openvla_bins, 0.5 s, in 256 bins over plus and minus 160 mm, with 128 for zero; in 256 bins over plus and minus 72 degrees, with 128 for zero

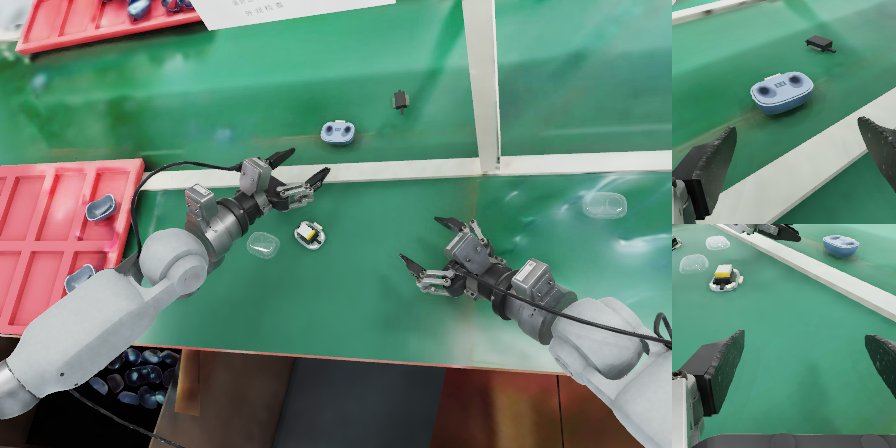R 129 22 867, -55 -38 74, 68 -72 14, 80. L -45 -110 987, 66 -55 52, 76 47 -46, 77. Camera 846, -27 -41 -87

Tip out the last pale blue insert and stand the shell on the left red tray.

128 128 128 128 128 128 201 144 101 134 130 130 130 195
